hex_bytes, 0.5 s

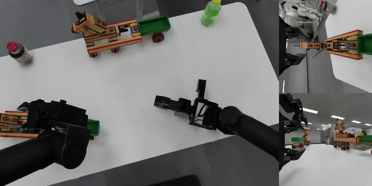R 68 965 245, -96 0 27, 0 100 0, 49. L -364 793 148, -83 55 4, -5 -1 -100, 49. Camera 1045, 0 96 28, 100 0 0

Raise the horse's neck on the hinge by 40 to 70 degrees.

800800800800800800883802803800800800800892
